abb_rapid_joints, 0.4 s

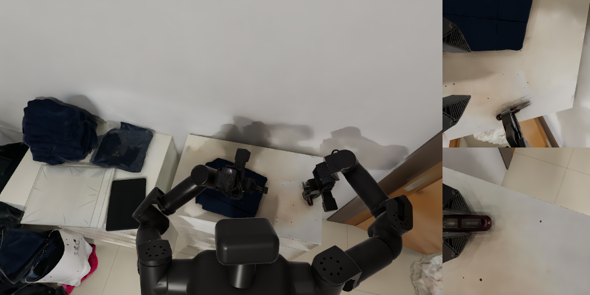R joints -69 -62 74 -83 45 -77 56, 386 -350 18, -1 -1 -100, -17 99 0, 23. L joints -45 22 -48 -112 139 44 80, 364 -101 153, 16 -56 -81, -35 -80 49, 55. Camera -47 45 1243, 49 2 -87, 3 -100 0
T_ROB_R: MoveAbsJ [-69.1,-61.6,73.7,-83.4,45.2,-76.7,56.2], vmax, fine, tool0;
T_ROB_R: g_MoveTo 22.9;
T_ROB_L: MoveAbsJ [-45.4,22.5,-47.6,-112.4,138.7,44.4,80.0], vmax, fine, tool0;
T_ROB_L: g_MoveTo 55.4;

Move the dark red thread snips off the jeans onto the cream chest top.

T_ROB_R: MoveAbsJ [-68.8,-61.4,73.3,-83.3,45.7,-76.5,55.7], vmax, fine, tool0;
T_ROB_R: g_MoveTo 12.8;
T_ROB_L: MoveAbsJ [-78.4,7.3,-84.3,-92.1,155.5,25.9,89.4], vmax, fine, tool0;
T_ROB_L: g_MoveTo 51.2;
